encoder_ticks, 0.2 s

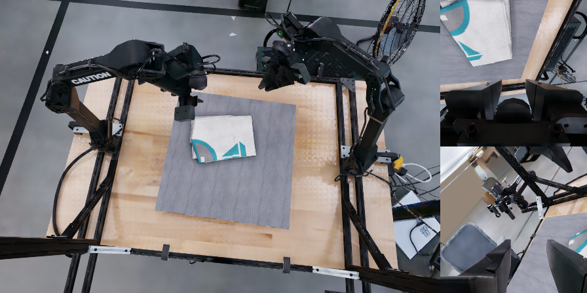R joints -42 109 104 -79 -82 -42, 118 -78 335, -73 67 -14, 58 48 -66, 28. L joints 12 90 103 -73 -7 10, 85 106 313, 22 -49 -85, 98 10 19, 31. Camera -305 20 1022, 32 2 -95, 9 -100 1
1574,3291,3233,1146,1118,1567,28,2182,3070,3225,1221,1968,2160,31

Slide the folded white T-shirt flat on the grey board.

1576,3291,3229,1155,1122,1577,28,2182,3070,3225,1221,1968,2160,32
